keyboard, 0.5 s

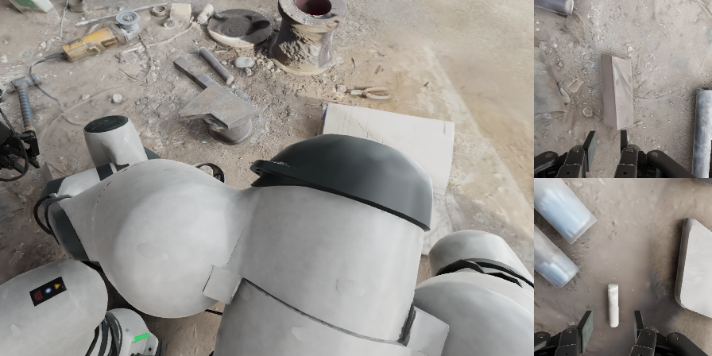R -263 722 221, -2 96 -27, 100 0 -9, 47. L -566 624 374, 0 100 0, 85 0 52, 29. Camera 759, 3 87 49, 100 -4 0

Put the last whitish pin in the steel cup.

R> d1 f12 x1 L> x1
